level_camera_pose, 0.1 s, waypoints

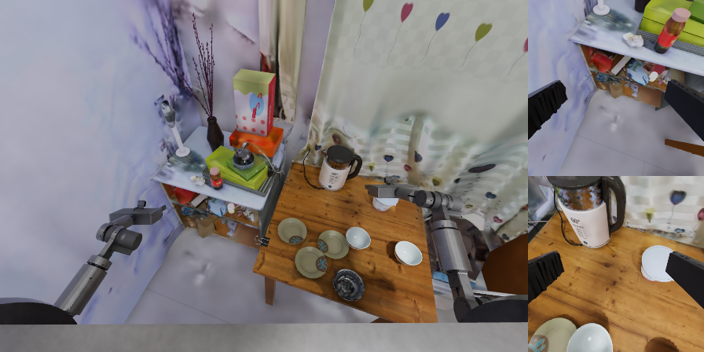R 510 818 652, 0 69 72, 100 0 0, 96. L -515 866 578, 2 66 75, 100 -3 -1, 96. Base. Camera 1104, -1 75 66, 100 1 0
R628704413500569572600500500096 L371717394502566575600497499096 B500500500

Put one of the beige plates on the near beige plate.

B519504510
